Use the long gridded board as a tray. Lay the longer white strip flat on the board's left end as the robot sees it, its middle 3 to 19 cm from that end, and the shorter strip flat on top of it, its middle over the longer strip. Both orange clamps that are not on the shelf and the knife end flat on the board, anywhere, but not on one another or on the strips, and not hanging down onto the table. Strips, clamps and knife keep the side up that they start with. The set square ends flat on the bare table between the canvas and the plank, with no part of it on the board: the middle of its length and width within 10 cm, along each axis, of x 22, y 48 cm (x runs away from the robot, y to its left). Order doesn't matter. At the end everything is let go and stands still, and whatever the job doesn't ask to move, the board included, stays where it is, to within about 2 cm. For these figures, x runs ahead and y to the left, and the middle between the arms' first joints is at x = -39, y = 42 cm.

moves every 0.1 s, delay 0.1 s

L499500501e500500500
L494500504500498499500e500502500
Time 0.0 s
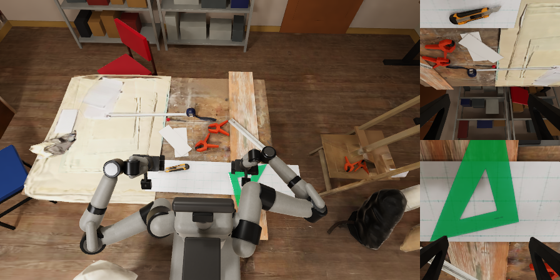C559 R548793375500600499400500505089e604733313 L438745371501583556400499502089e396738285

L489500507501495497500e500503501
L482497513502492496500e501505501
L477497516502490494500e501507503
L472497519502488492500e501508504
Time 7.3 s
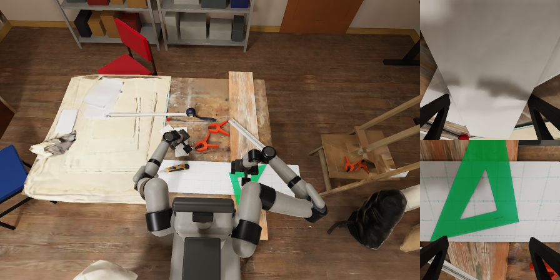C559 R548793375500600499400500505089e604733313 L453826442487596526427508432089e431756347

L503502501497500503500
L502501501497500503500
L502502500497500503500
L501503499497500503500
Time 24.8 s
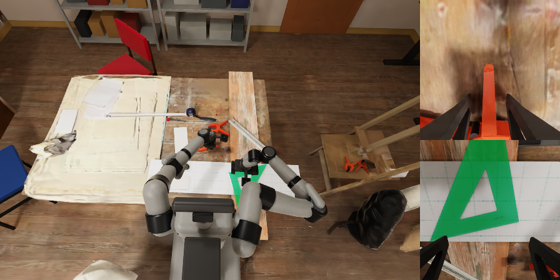C559 R548793375500600499400500505089e604733313 L508827435517598499493500400039e461745360

L500500500500500500476
L500500500500500500488
L500500500500500500488
L500500500500500500488
L500500500
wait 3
L500489500
L500478499
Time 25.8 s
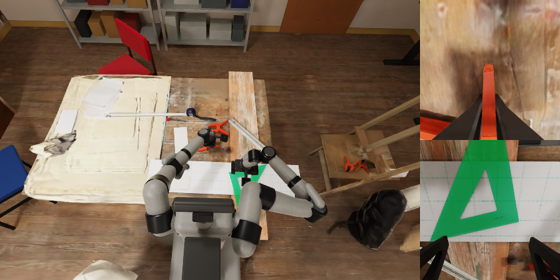C559 R548793375500600499400500505089e604733313 L508826435517598499493500400013e460745360

L500483499
L497492503
L498498501
hold
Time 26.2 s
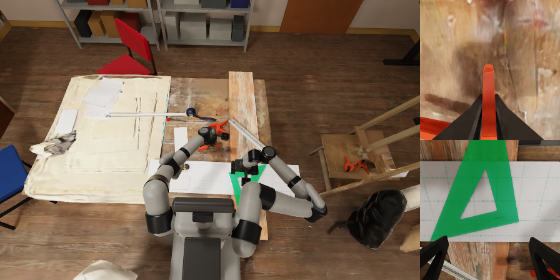C559 R548793375500600499400500505089e604733313 L509822435518598500492501400013e458744360

hold
hold
hold
hold
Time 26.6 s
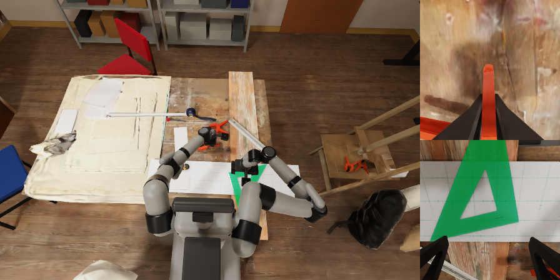C559 R548793375500600499400500505089e604733313 L509822434518598499492500400013e458744360

hold
hold
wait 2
L497500492500506500490
L494499484500513500490
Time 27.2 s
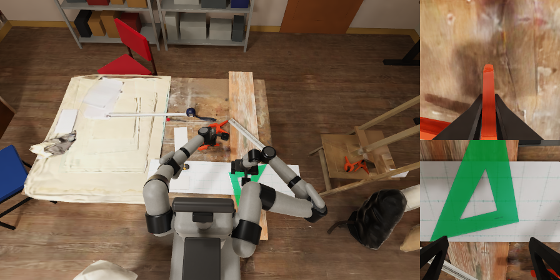C559 R548793375500600499400500505089e604733313 L509821434518598499491500400013e456744360

L489500478500517500490
L487502476500518500490
L487502475500519500490
L488502474500519500490
